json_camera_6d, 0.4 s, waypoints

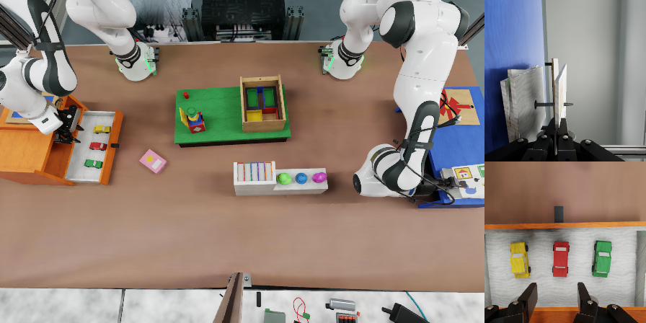R -668 -107 991, 2 32 95, -5 95 -32, 50. L 740 78 825, 100 -1 0, -1 -29 -96, 5. Camera 1049, -1 -32 -95
{"right": {"position": [-0.668, -0.107, 0.991], "rotation": [0.999, 0.039, -0.032, -0.047, 0.948, -0.316], "gripper": 0.050}, "left": {"position": [0.740, 0.078, 0.825], "rotation": [-0.006, -0.956, 0.293, -0.005, -0.293, -0.956], "gripper": 0.005}}

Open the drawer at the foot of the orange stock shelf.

{"right": {"position": [-0.668, -0.107, 0.991], "rotation": [0.999, 0.038, -0.032, -0.047, 0.948, -0.316], "gripper": 0.050}, "left": {"position": [0.740, 0.083, 0.839], "rotation": [-0.006, -0.948, 0.317, -0.014, -0.317, -0.948], "gripper": 0.000}}
